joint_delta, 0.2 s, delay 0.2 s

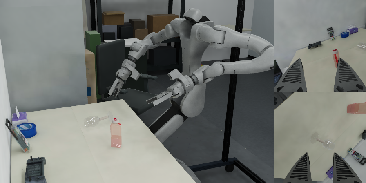R joints -88 -71 -20 -148 -51 -15 71, 448 -178 177, 56 12 -82, 53 71 47, 81. L joints 167 45 -22 -164 -25 20 35, 362 265 275, 93 2 -37, -11 -95 -31, 118. Camera 947 1693 898, -31 -89 -34, -94 33 0

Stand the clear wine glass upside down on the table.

R815584274697508919534489
